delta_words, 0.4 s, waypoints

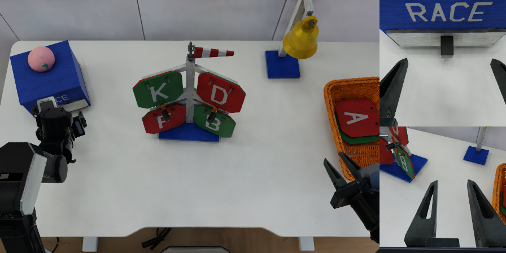R 301 766 223, -37 27 89, 92 1 39, 34. L -345 970 400, -25 64 73, 95 0 32, 95. Camera 1035, 0 93 36, 100 0 0

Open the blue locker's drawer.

R right 0 tipaway 0 close 1 L left 9 down 29 away 24 tipaway 0 open 1
